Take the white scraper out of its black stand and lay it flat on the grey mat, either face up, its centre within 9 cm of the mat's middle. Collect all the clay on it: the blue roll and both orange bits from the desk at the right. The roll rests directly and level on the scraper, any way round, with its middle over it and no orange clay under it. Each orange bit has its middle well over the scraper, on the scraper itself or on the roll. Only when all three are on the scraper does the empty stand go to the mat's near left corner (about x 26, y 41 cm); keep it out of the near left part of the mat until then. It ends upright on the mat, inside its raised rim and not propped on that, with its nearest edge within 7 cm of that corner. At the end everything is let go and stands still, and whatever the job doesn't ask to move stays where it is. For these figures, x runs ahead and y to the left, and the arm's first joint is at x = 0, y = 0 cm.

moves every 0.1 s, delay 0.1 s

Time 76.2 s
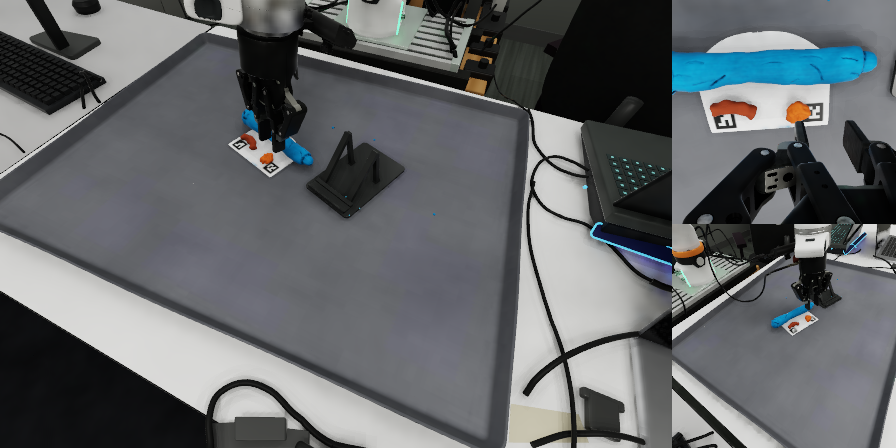C555 R474589353492599491567499425034e523457443

R542482495505500497540
R541485493506500497540
R539485491505500498540
R534485490505500498540
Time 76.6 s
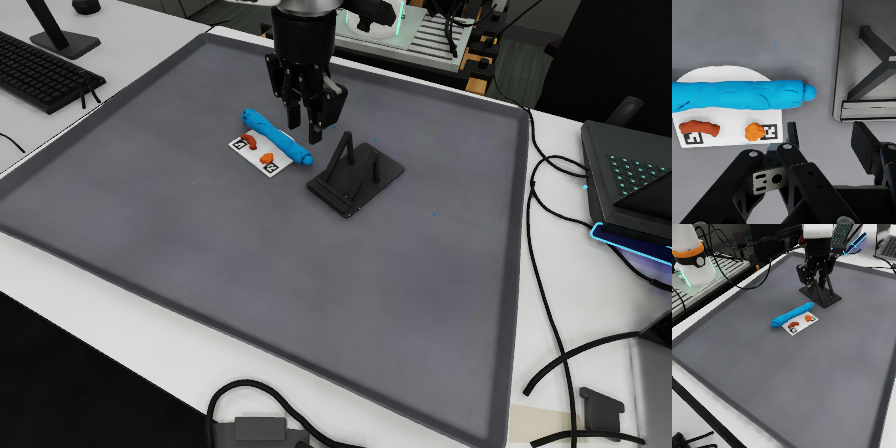C555 R486585351495600493569498427051e524454447

R529486491505500498533
R523488492505501499525
R520489493504501499516
R517490493504501500507
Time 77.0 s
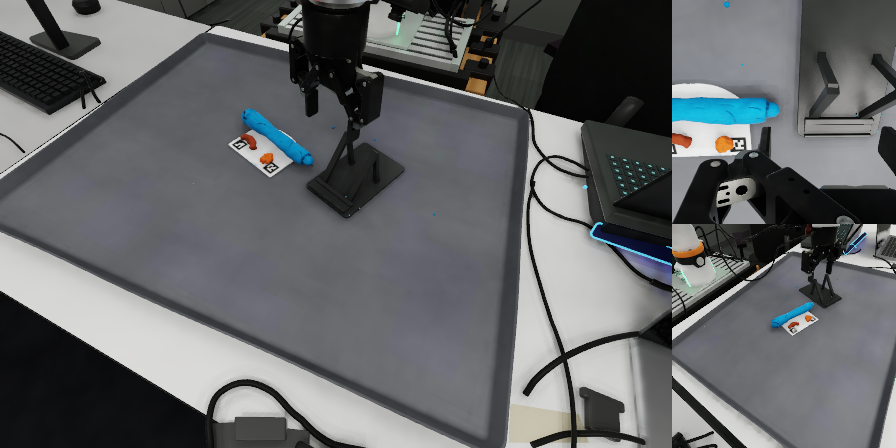C555 R496581349498600496571498429089e526454449

R516491494504501500500
R510493496503502500500
R509494496503502500500
R508494496503502500500
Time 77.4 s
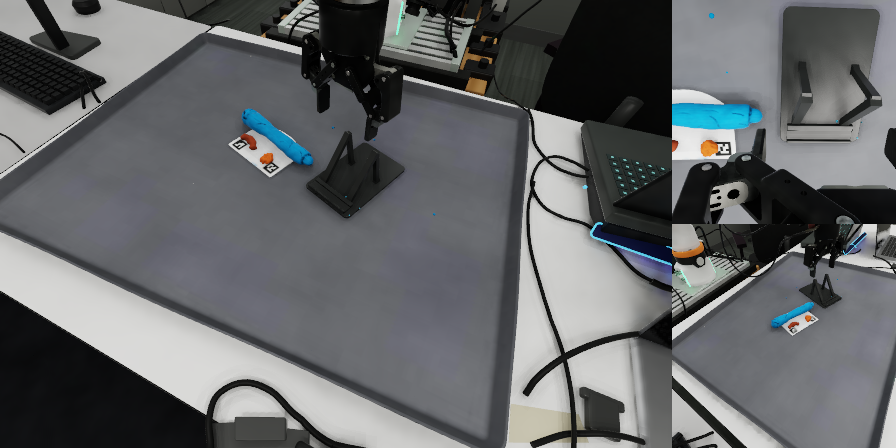C555 R500580348500600497572498430089e527454449

R507494497503503500500
R508494496503503500500
R508494496503503500500
R507495496503502501500
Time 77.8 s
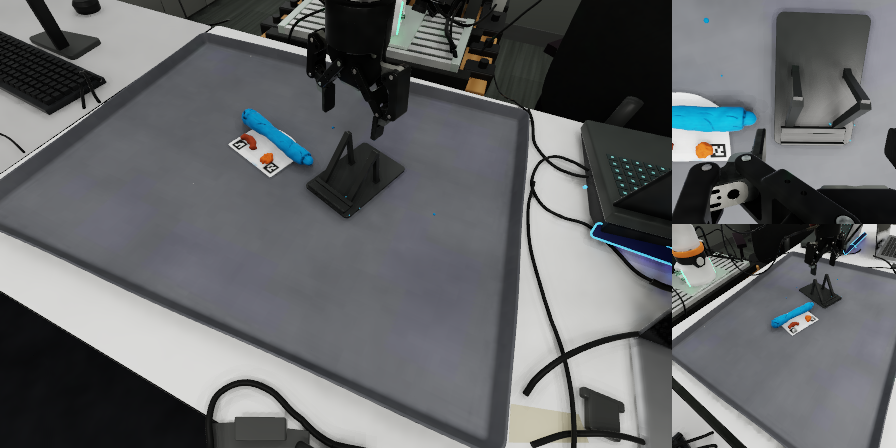C555 R503579347500600497572498431089e527454449

R507495496503502501500
R507495496503502500500
R504496497503503501500
R502496497503503501500
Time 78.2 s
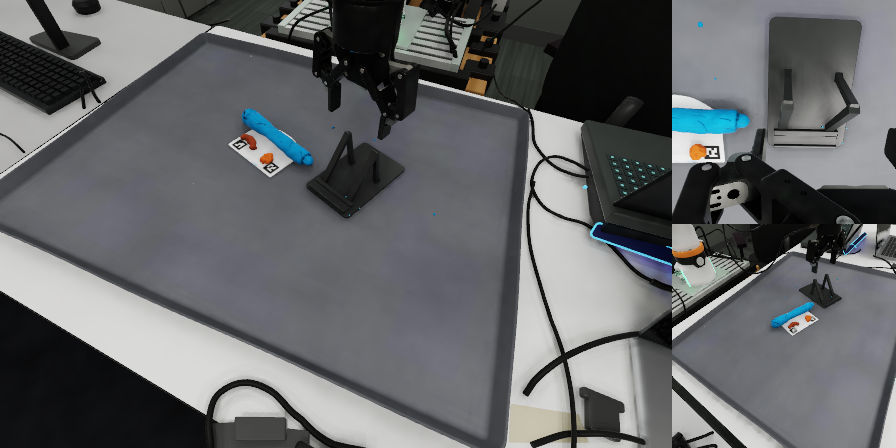C555 R505578346501600497573498431089e527454449

R501497498503503501500
R500497498503503501500
R500497498503503501500
R500498498503503501500
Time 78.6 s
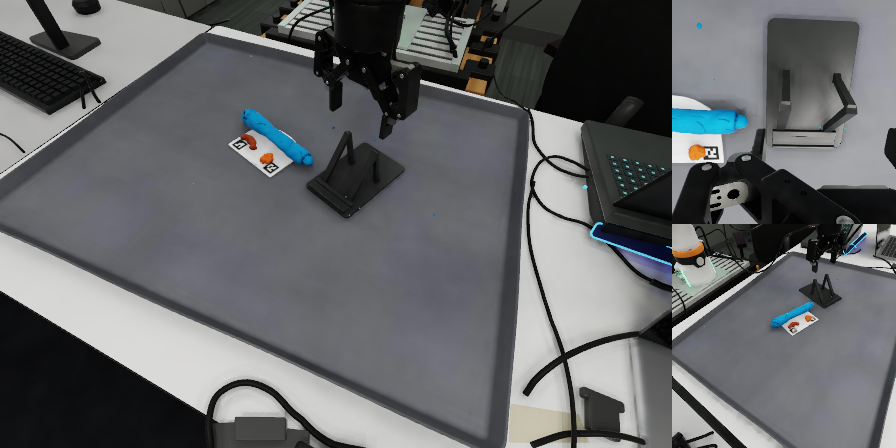C555 R505578347501600498572498431089e527454449

R500498497502502501500
R499500497
R498502498
R497503499
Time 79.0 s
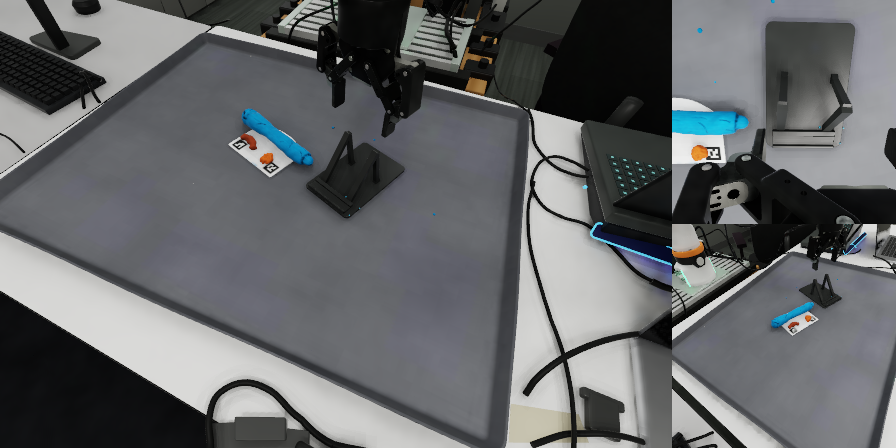C555 R506577346500600500571500429089e527454449

R497504499
R498503499
R499502499
hold
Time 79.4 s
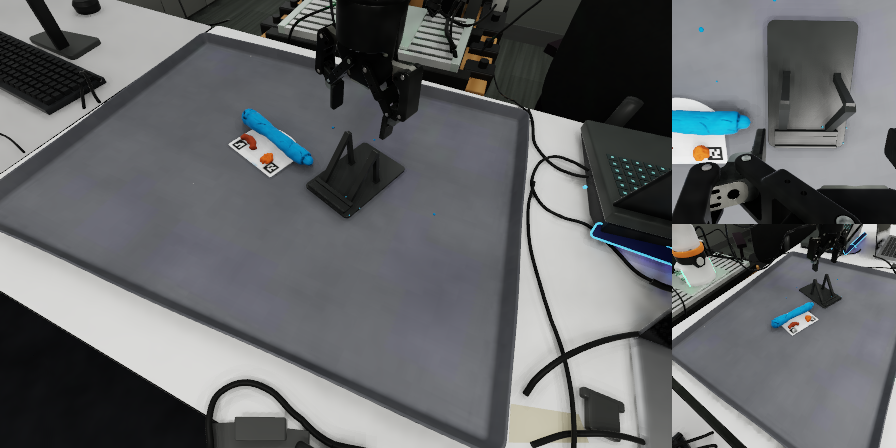C555 R505578346500600500571500429089e527454448

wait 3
R501508500
R503517501
R503524501
R503527500
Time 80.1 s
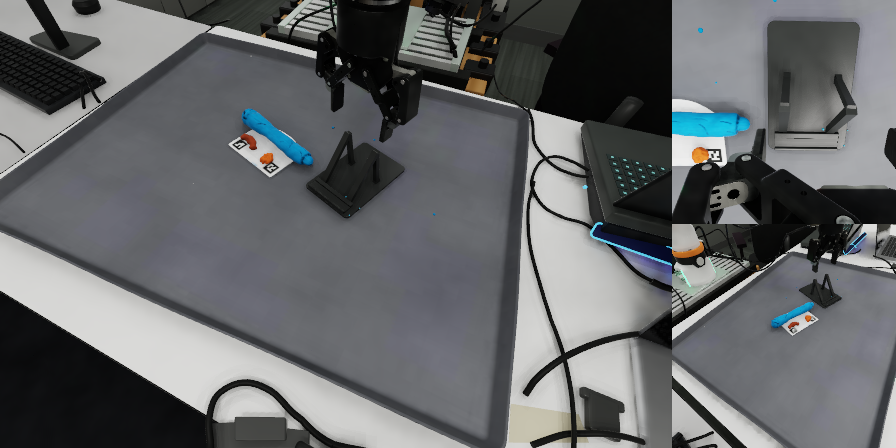C555 R505580346499600501571501430089e528455447

R503521499
R503518499
R503515499498501498500
R503512499497501498500
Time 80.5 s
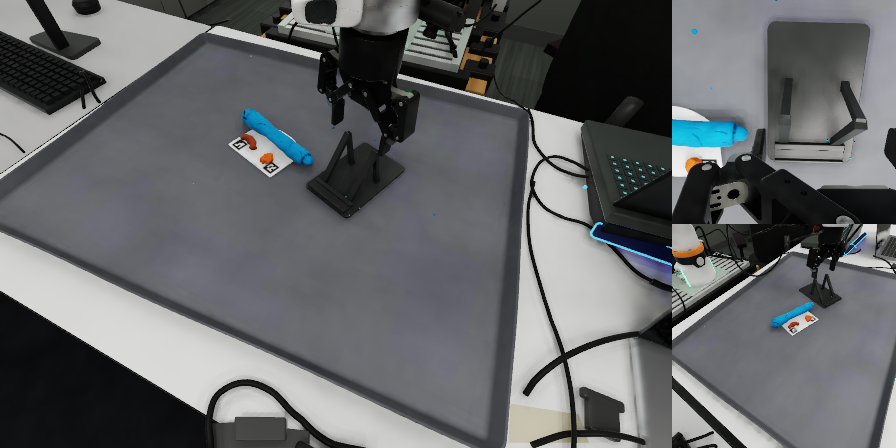C555 R505586346498600502571503430089e528457444

R502512499497501498500
R502512499497500498500
R502511500
R502511501
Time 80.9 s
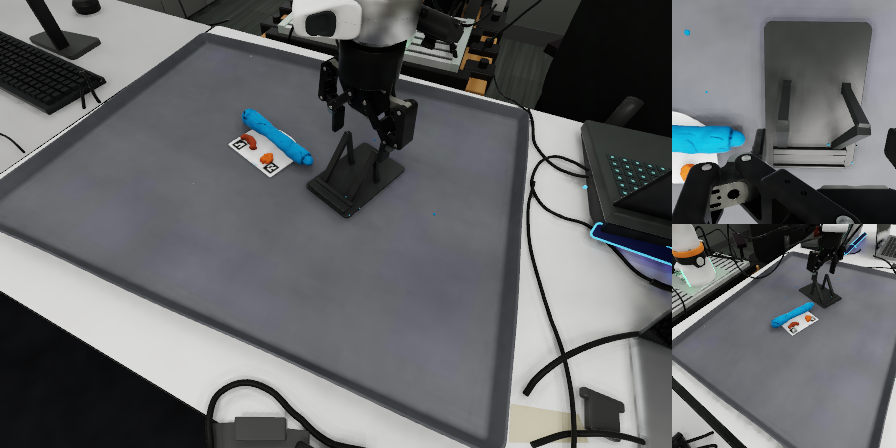C555 R505589346499600502570502429089e529458442

R502511501
R502509501
R502507501
R502504501
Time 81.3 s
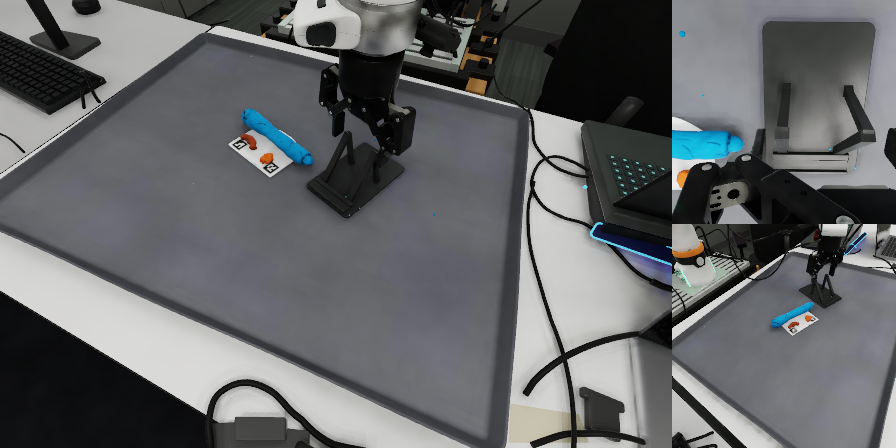C555 R506591346499600502570503429089e529459441

R502503501498499498500
R501502501
hold
hold
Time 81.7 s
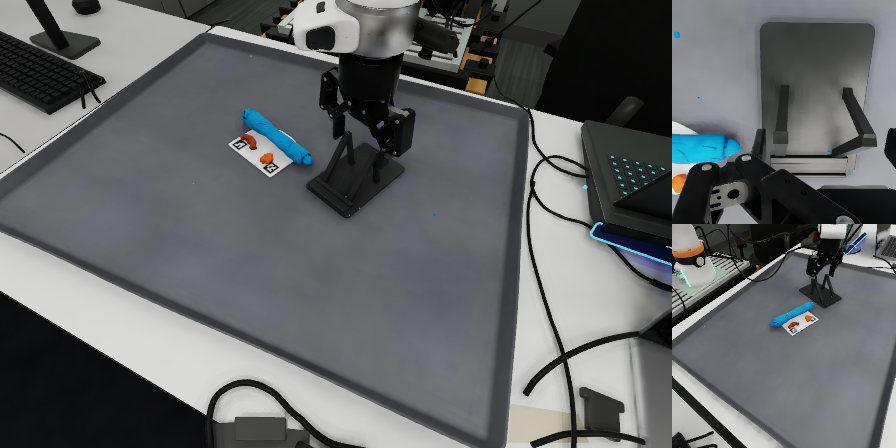C555 R506592346500600501570501429089e529459441

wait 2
R500498501
R500498501
R500498501
R500498501
hold
R500498501500500500460
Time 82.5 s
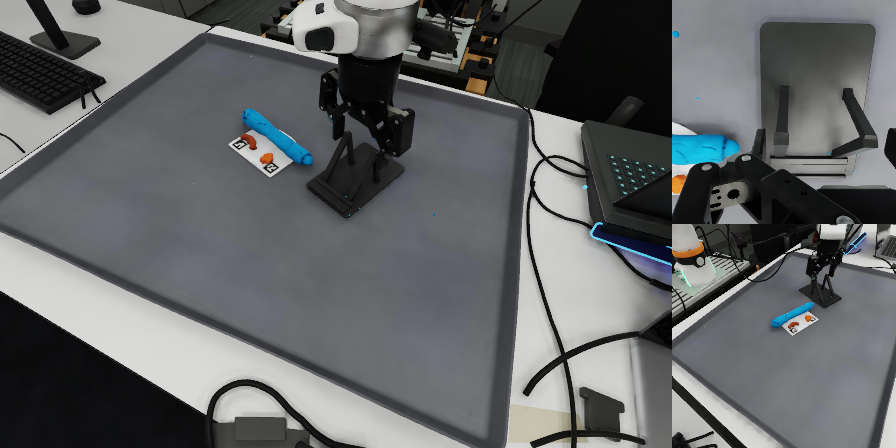C555 R506592346500600500571500429089e529459441

R500498501500500500460
R500499501500500500460
R500499501500500500460
R500500501500500500460
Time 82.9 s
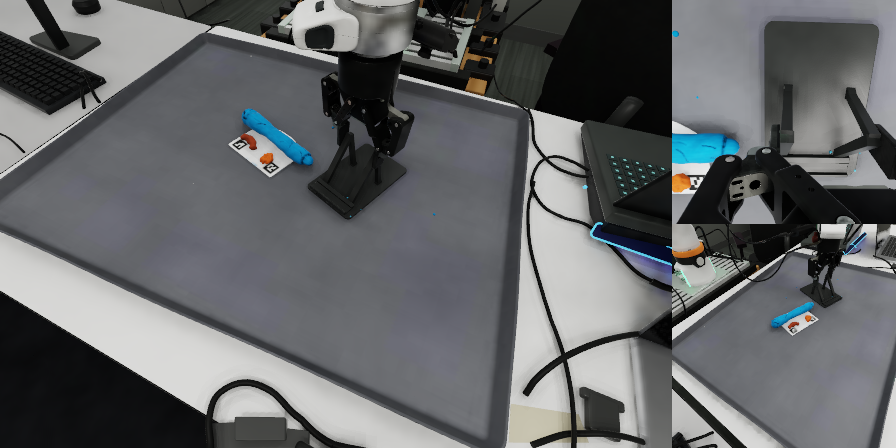C555 R506591346500600500571500429069e529459441

R500500501500500500460
R500500500500500500460
R500489500
R501477500
R513471506500498501490
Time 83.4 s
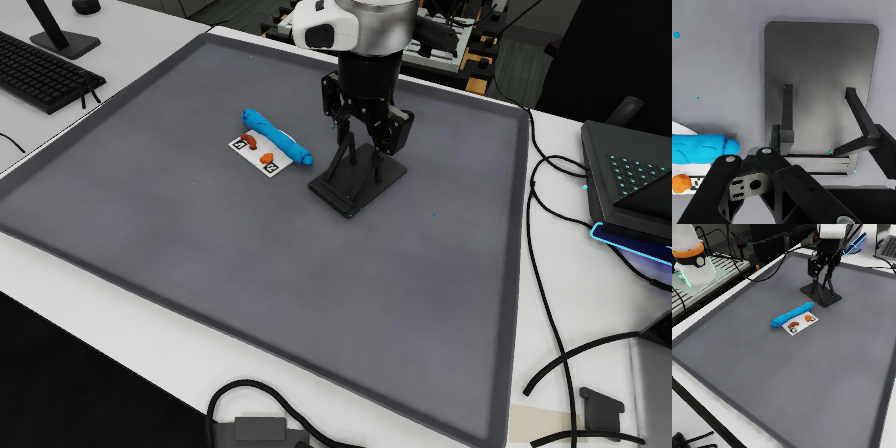C555 R506591346501600500571499429069e529458442

R524467513501495501490
R532470518502494501490
R539479522502494501490
R543486524502494501490
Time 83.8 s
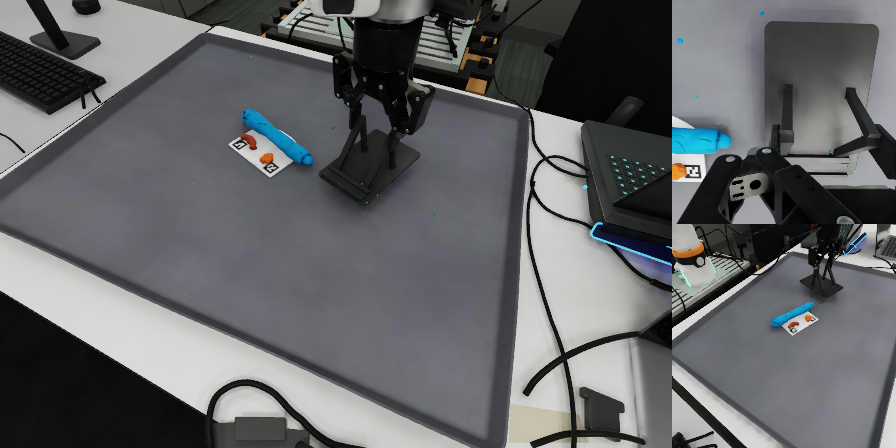C555 R512583347501600499575498434069e528454448

R545492525502494502490
R533495520502496502490
R532495519501496502490
R533494518500495502490
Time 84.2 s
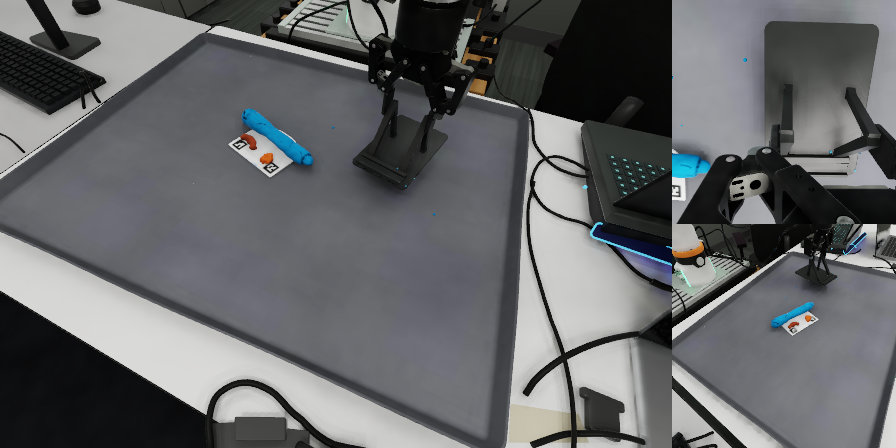C555 R526580353502600500580499441069e530451454

R538494519500494502490
R531494514500496502490
R533494515499496502490
R534494515499496502490
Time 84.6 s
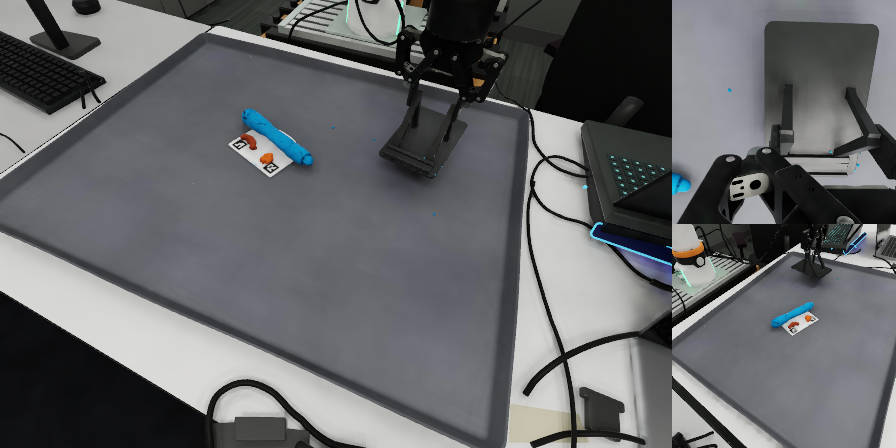C555 R536579358502600501585499447069e530450458

R539494517499495502490
R530495513499496502490
R532495513499496502490
R533495514499495502490
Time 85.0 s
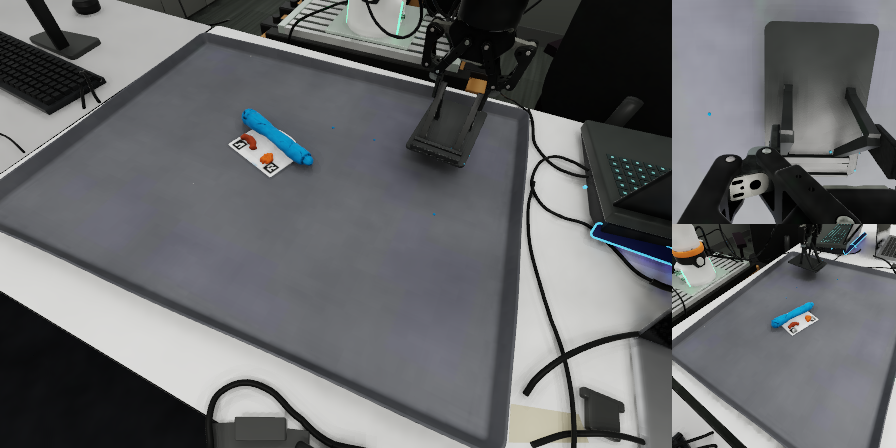C555 R546579363502600501588499453069e531448461

R539495516499494502490
R531496512499496502490
R524503509498498502490
R517511506498499502490
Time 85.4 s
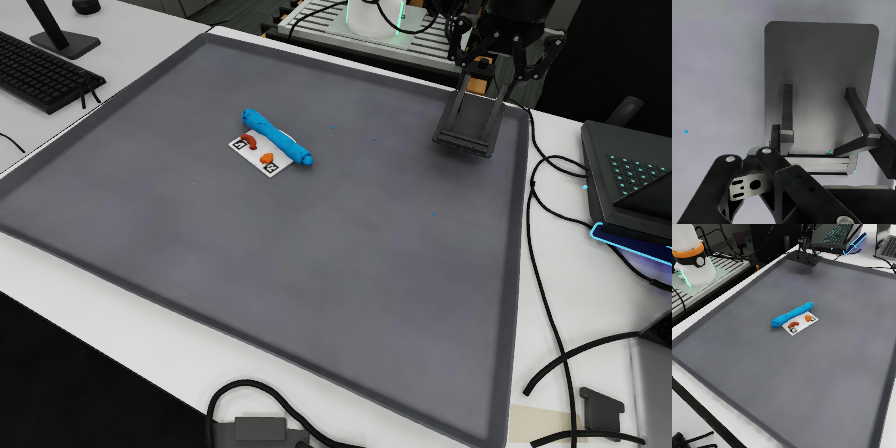C555 R557578367502600501591499459069e532448463

R514516504
R515518504499499502490
R514519501
R513519499
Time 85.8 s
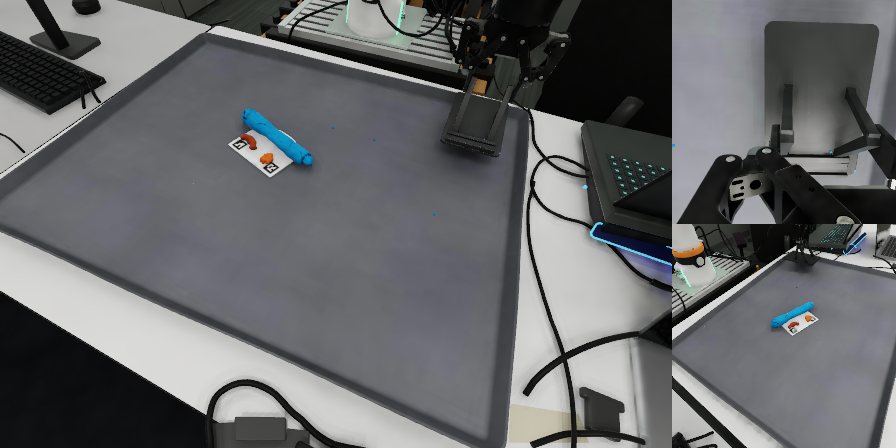C555 R560581370502600501592499461069e533448463

R509515496
R507515495
R505514494
R505512494
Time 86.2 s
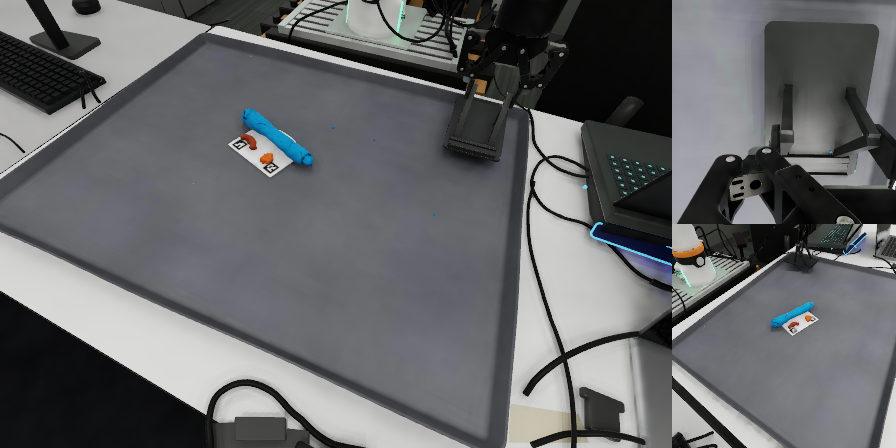C555 R561585371501600501593499463069e534449461

R505513494
R505513494
R505511494
R505511495
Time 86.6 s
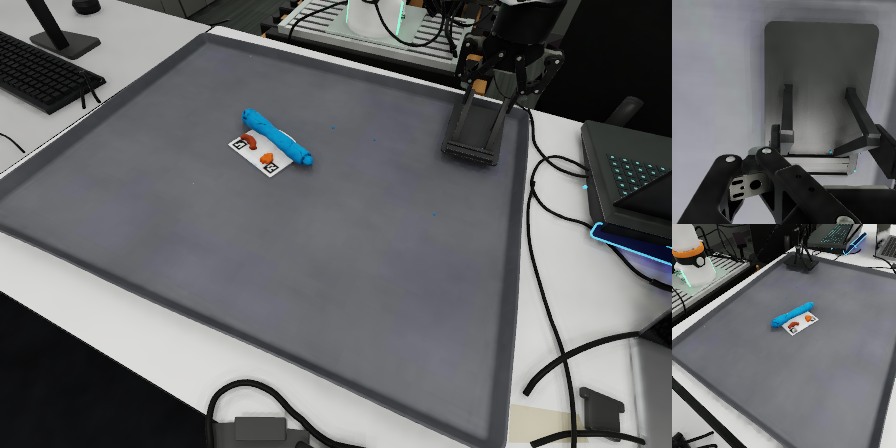C555 R561588371501600501593500463069e535449460

R505512495
R506510495
R506508495
R506506494
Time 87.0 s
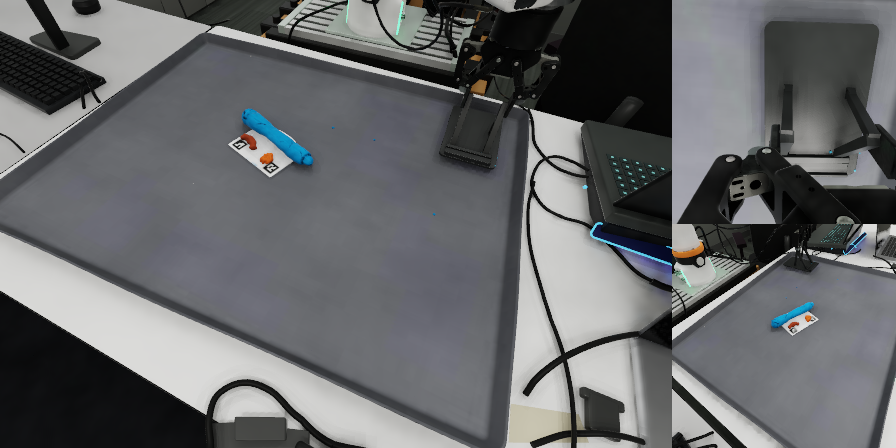C555 R561589371500600501593500463069e536450459

R506505494
R505504494
R505504495
R504503495
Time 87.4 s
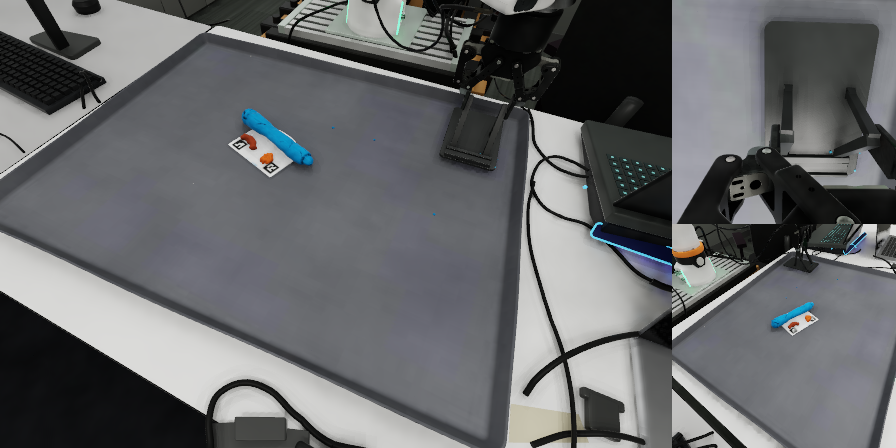C555 R562590371500600500592500462069e536450458

R503501495
R502500496
R501499498
hold
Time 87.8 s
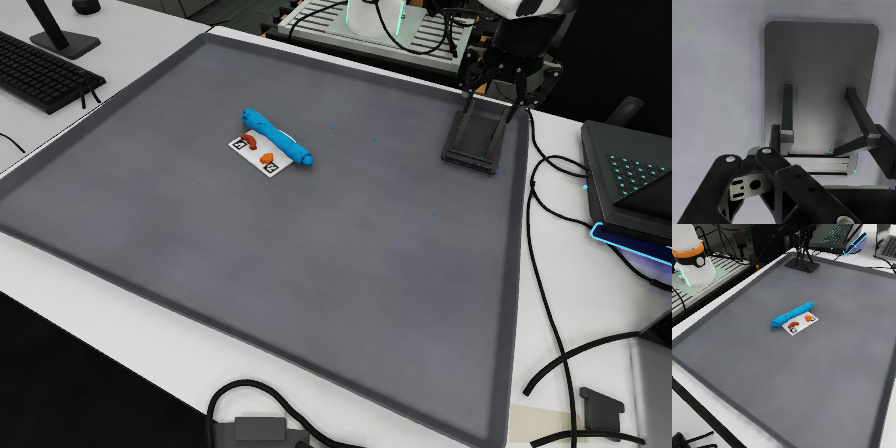C555 R563591369500600500592500460069e537451457

hold
R499499502
R499499502
R499499502
R499499502
R499499502
R499499502
R499499502
R499499502500499500520
R499499502500499500520
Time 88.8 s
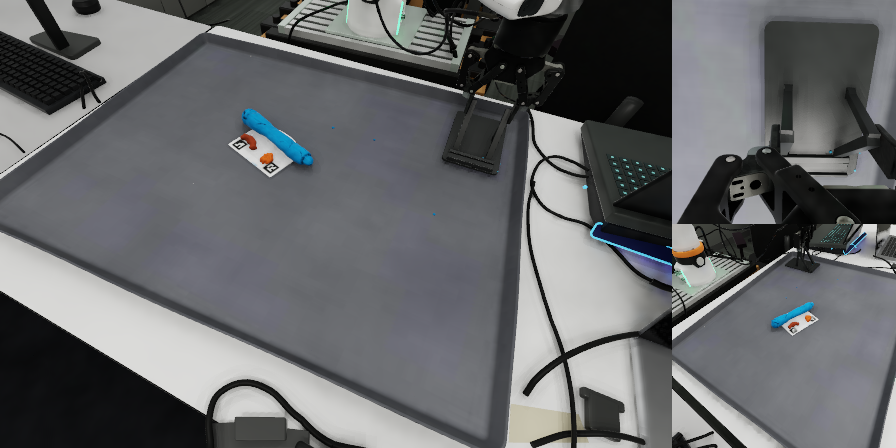C555 R563591369500600500592500460069e537451457

R499498502500499500520
R499497502500499500513
R499483502
R498470502
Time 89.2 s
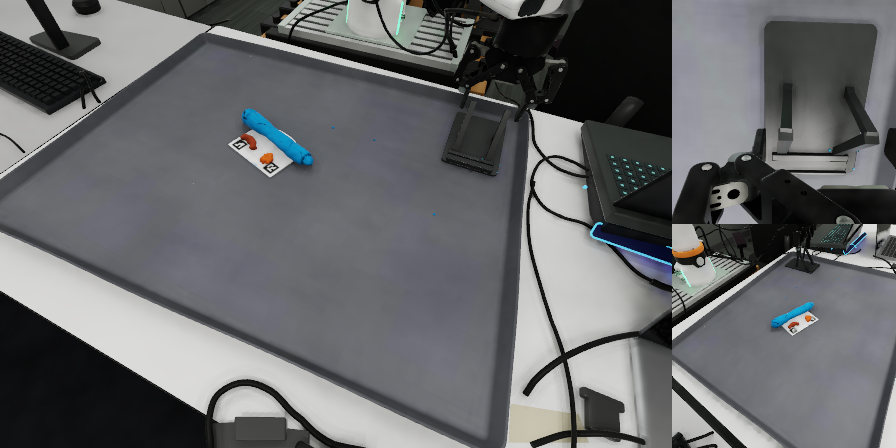C555 R563590369500600500592500461089e536450458

R498454501
R498443500
R497455500
R496472500
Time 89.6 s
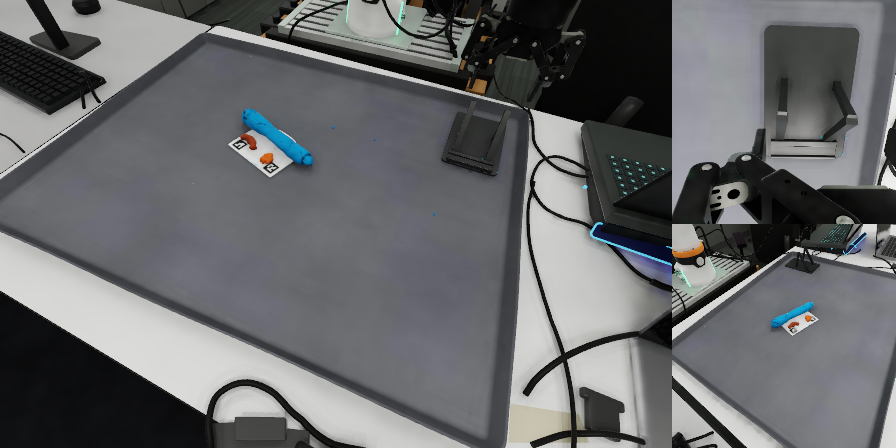C555 R564579369502600501592499461089e534448463

R495489500
R494500499
R494503499
R495503499
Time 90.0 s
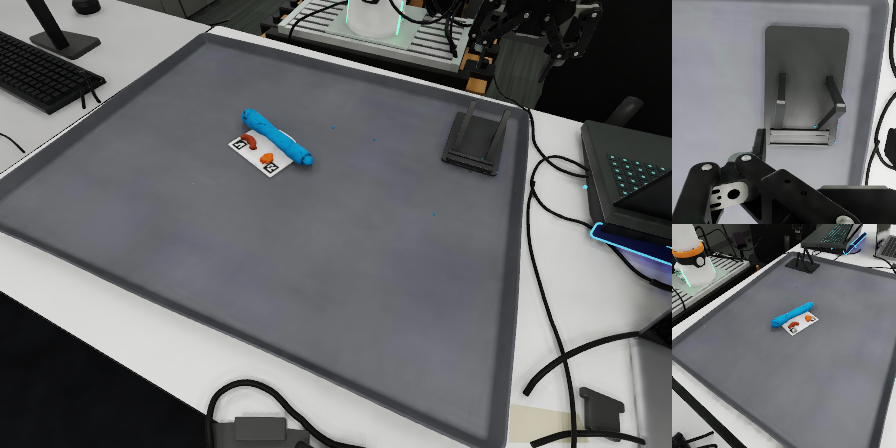C555 R564573370502600500592498461089e531447467

R497503499
R498502499
R499502498
R499501498
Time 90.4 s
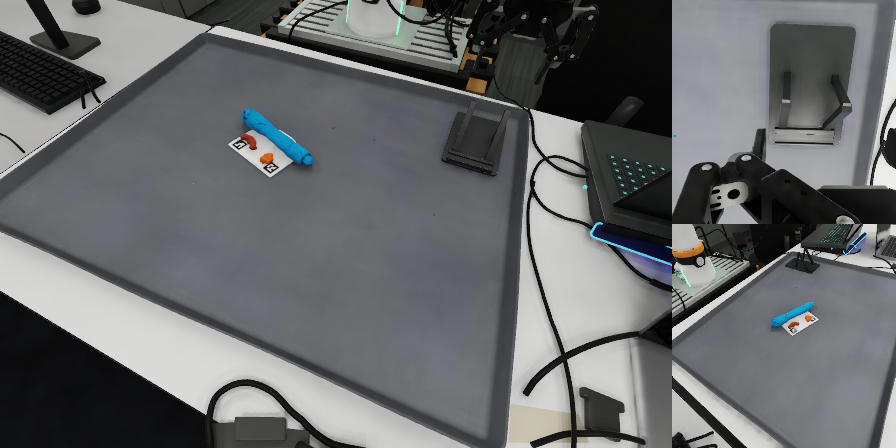C555 R563574370500600500592500461089e531447467

hold
R500500498
R500499498
R501499498
R501499498
R501499498
R501499498
R501499498
R502499498
R502500499
hold
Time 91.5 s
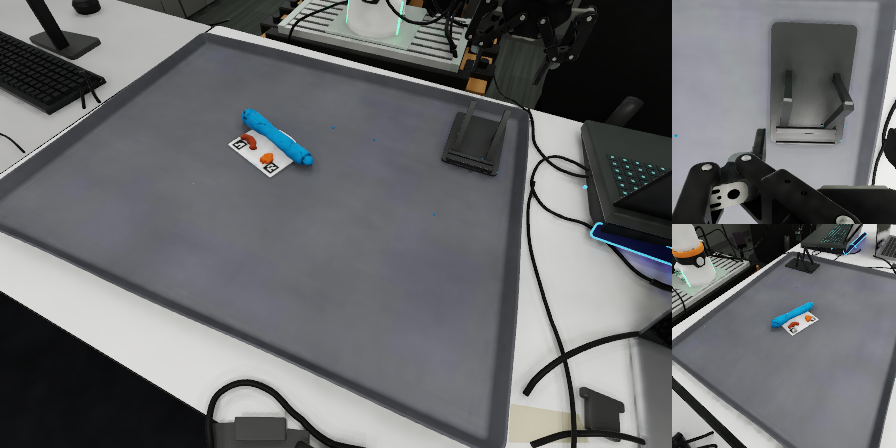C555 R562574370500600500592500461089e531447467

hold
hold
hold
hold
